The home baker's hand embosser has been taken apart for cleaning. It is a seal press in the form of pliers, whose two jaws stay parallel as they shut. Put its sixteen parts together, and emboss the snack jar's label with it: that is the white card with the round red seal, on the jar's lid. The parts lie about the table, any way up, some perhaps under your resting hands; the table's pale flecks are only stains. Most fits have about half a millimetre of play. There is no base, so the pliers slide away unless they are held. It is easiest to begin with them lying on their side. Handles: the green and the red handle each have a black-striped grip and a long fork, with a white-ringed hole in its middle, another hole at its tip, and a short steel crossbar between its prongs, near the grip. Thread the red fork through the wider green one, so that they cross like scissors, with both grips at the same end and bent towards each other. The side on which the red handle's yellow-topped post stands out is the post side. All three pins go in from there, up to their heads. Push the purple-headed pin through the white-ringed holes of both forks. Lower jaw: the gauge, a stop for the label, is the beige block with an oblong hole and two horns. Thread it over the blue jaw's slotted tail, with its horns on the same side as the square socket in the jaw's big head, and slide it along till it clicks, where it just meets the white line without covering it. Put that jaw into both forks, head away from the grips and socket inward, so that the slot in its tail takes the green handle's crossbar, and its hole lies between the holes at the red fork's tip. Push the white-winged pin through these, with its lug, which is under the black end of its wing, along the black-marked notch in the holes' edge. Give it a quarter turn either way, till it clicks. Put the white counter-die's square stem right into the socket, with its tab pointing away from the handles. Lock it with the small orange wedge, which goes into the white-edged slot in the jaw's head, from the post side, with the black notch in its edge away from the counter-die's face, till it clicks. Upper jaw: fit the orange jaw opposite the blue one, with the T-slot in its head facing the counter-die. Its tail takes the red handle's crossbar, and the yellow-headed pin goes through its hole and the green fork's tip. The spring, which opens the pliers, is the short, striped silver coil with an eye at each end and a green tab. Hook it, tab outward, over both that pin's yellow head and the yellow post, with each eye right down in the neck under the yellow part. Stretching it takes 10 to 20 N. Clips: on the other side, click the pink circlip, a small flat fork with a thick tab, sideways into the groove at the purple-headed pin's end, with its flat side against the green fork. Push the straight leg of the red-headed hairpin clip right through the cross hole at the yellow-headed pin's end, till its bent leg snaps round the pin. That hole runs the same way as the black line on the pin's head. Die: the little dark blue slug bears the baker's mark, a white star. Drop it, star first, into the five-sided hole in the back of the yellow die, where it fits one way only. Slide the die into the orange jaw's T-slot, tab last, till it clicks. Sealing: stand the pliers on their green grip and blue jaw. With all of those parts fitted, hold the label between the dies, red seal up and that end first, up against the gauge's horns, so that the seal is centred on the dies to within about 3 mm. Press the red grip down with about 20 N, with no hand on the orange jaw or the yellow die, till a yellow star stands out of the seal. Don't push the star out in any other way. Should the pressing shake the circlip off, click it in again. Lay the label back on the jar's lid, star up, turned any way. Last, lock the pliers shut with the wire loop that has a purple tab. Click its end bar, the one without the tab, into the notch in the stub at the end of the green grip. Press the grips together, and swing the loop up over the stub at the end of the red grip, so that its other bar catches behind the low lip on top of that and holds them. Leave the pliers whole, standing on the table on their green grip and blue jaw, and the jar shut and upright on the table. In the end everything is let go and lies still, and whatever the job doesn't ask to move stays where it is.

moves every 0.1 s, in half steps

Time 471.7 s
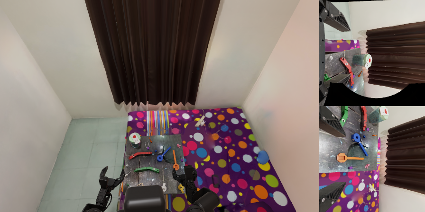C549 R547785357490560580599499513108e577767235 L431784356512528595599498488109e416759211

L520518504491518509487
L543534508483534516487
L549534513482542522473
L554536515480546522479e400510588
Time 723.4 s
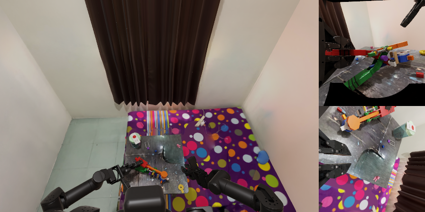C549 R552797361467576555586501551021e620696275 L474807370576536553463592489016e373745281

L507502489530510493490
L509504489530508493490
L507506491528508493490
L507506491528508493490
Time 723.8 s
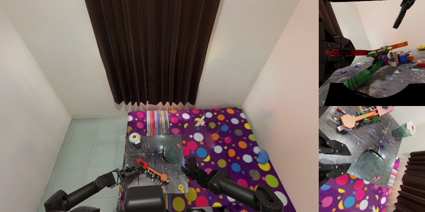C549 R552797361467576555586501551021e620696275 L475808367581521554467594512016e375748280

L504504496518506494490
L502502498
hold
L504498500
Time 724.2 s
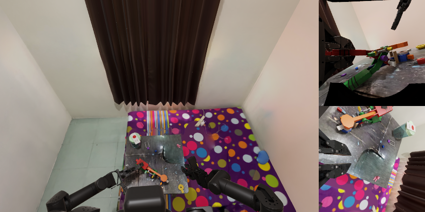C549 R552797361467576555586501551021e619700274 L475809367583517554469594518016e376749280

L504498500
L502498500
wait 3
R496520539508516499504
R489538577516534501500
R475544595519542508508
R471542603521544510506
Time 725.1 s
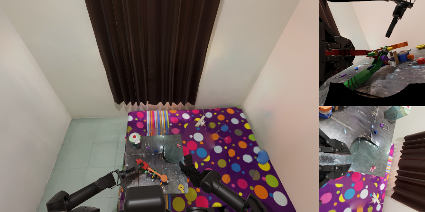C549 R551805375483570570596495528026e614731272 L475809367583517554469594518016e376749280

R472542607521544508509
R471548601519544506506
R473548603521544506506
R471550601521544506500e363608541
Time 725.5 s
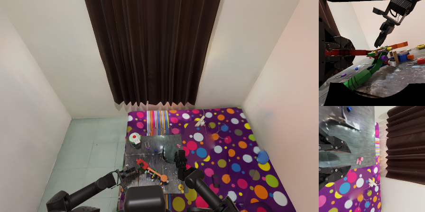C549 R548815397507557582600496495034e593759278 L475809367583517554469594518016e376749280

R476546585514538505500e373580540
R478538568513530505500
R489522551510520503500
R489518533504514502500
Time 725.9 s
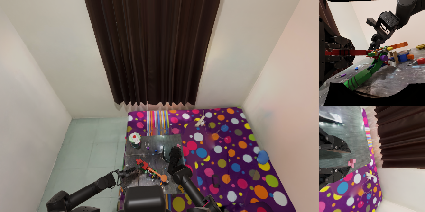C549 R545822409522551583597500475035e574770284 L475809367583517554469594518016e376749280

R498506518502508500500
R495498507
R500498502
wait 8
R504510518
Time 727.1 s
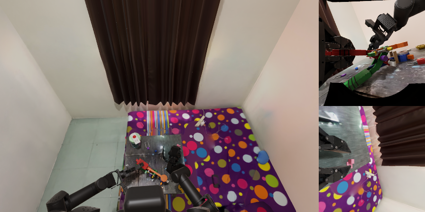C549 R545823411523550583596500473035e571770286 L475809367583517554469594518016e376749280

R509522533
R511522535
R509518531
R507514528
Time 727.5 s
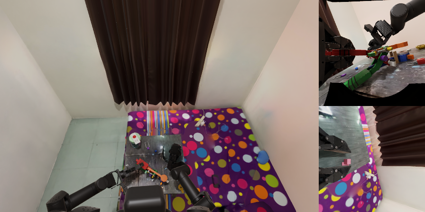C549 R547827418523550583596500473035e567770291 L475809367583517554469594518016e376749280

R506512526
R506510518
R503506512
R501502506500500502465
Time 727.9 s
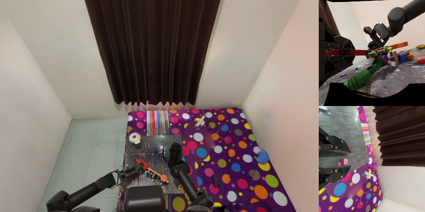C549 R548829421524550583596500473030e565769294 L475809367583517554469594518016e376749280

R500500502500500502465
R500500500500500500474
R500500500500500500485
R500500500500500500485
R500500500500500500485
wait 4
R498476496498500502490
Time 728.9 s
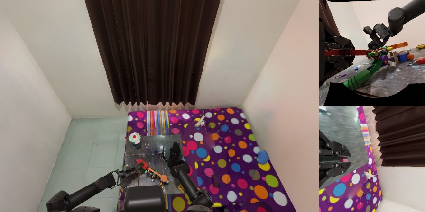C549 R547828421523551583596500473015e566769293 L475809367583517554469594518016e376749280

R495450494496498504490
R485450485493492515490
R473470472486488523490
R462482459481486528490
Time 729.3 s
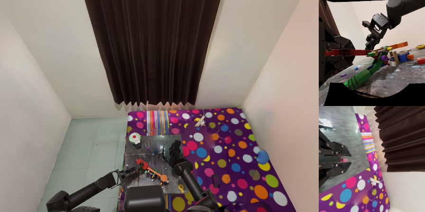C549 R542821416510560579597511479015e573767291 L475809367583517554469594518016e376749280

R456482456479484532490
R451484450475480538490
R449482447472478541490
R451480446472480541490
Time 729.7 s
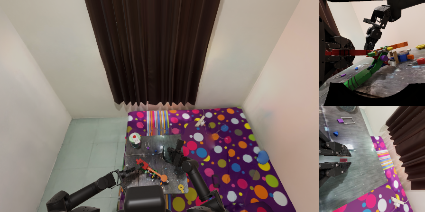C549 R529819404479574564593536489015e579765290 L475809367583517554469594518016e376749280

R449478450474480541490
R449480452474480541490
R451482452474480541490
R449482450472480541490
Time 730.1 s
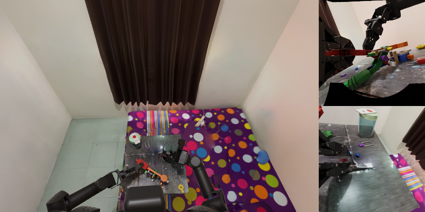C549 R515815392446573542578562493015e581762293 L475809367583517554469594518016e376749280

R449482450471480539490e489490531
R449482452472478541490e483488538
R441480451472478543490
R447484453473480539490
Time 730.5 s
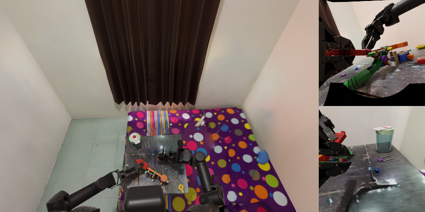C549 R504812381421559517558581490015e578759301 L475809367583517554469594518016e376749280

R445486453473480537490
R452488456475484532490
R456488462479484530490
R475506468486488519490e488470539
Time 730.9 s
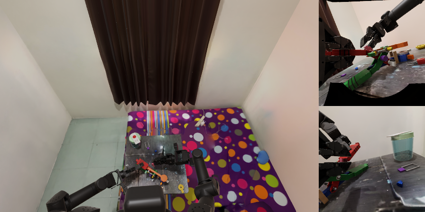C549 R495810372408540499540590482015e572755310 L475809367583517554469594518016e376749280

R490518479491494511490e500476524
R504526480494496503490
R505520486
R502506496
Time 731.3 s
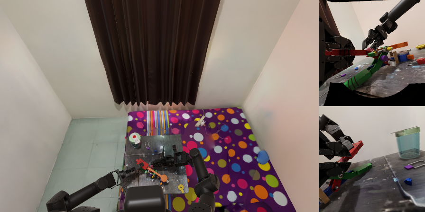C549 R493812368407535495536591479015e572753313 L475809367583517554469594518016e376749280

hold
hold
hold
R504506498
R506510495500502500490
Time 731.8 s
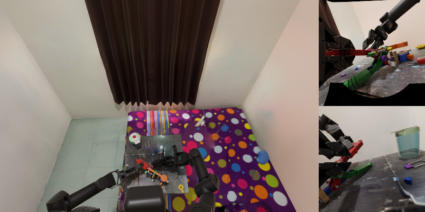C549 R493813368407535495536591479015e572753313 L475809367583517554469594518016e376749280

R505512493
R505512491
R502506498
Re514494499
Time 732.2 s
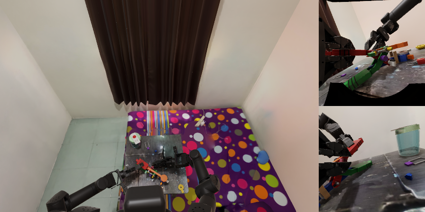C549 R494815367406535496535591479015e573753312 L475809367583517554469594518016e376749280

Re514494499
R504504496
hold
hold
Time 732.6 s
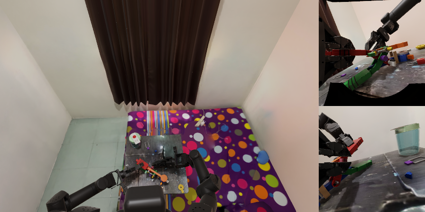C549 R494815367407535496536591479015e574753312 L475809367583517554470594518016e376749280

R502504498
R504508498
R504510496
R506514495
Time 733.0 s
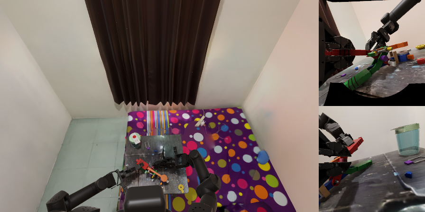C549 R494816367406534496535591479015e574752312 L475809367583517554469594518016e376749280

R506516495
R508518495
R506516495e510494499
R502510498e510496499
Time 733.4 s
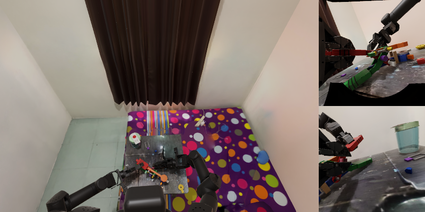C549 R495818366406535496535591478015e574752313 L475809367583517554469594518016e376749280

R502506498
R500504498
R500504498
R500504498
R500504500
hold
R500504498
R500504498
R500504498
R500504500
hold
R500504498500500498514
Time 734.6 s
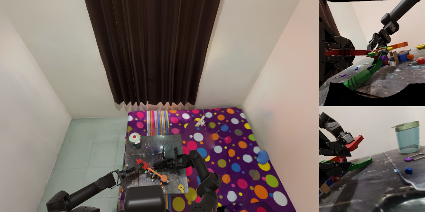C549 R495818366406535496535591479016e574751313 L475809367583517554469594518016e376749280

R500504498500500498510
R500504498500500500507
R502500500
R500500502
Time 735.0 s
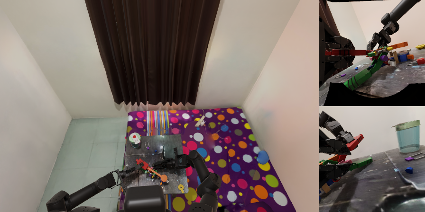C549 R495818366407535495536591479024e574751313 L475809367583517554469594518016e376749280

hold
hold
hold
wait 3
R526488500
